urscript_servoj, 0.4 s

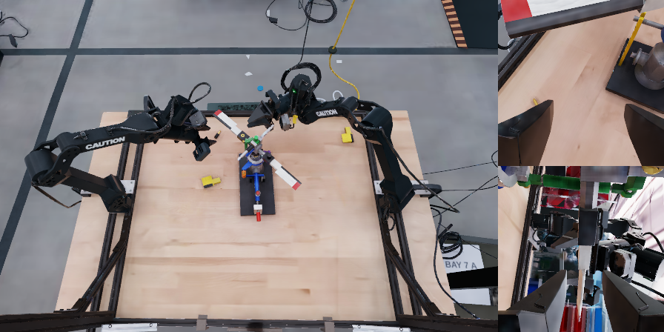R joints -45 131 78 62 -78 -85, 225 11 183, -55 83 3, -4 -7 100, 26. L joints 34 77 51 -22 4 7, 194 146 153, 31 -60 -73, -90 -43 -3, 51. Camera -300 -2 1023, 40 2 -92, 1 -100 -2
servoj([-0.7800, 2.2920, 1.3649, 1.0858, -1.3580, -1.4833]) # right
rq_move(171) # right
servoj([0.5929, 1.3393, 0.8946, -0.3811, 0.0764, 0.1281]) # left
rq_move(94) # left

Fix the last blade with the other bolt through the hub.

rq_move(168) # right
servoj([0.5936, 1.5102, 0.6777, 0.0125, -0.1621, -0.1351]) # left
rq_move(97) # left
